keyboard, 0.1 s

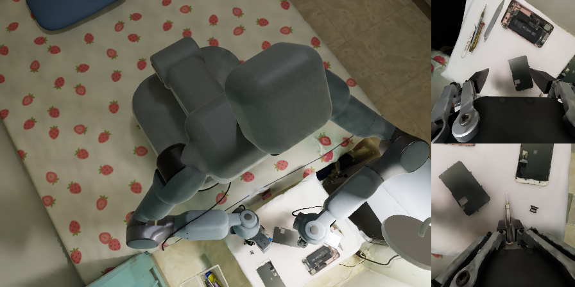R 187 1261 -147, 27 92 -28, -73 0 -68, 11. L 371 1174 -106, 23 97 -12, -47 0 -88, 84. Camera 1516, 0 98 22, 100 0 0

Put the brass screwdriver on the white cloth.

R> z21
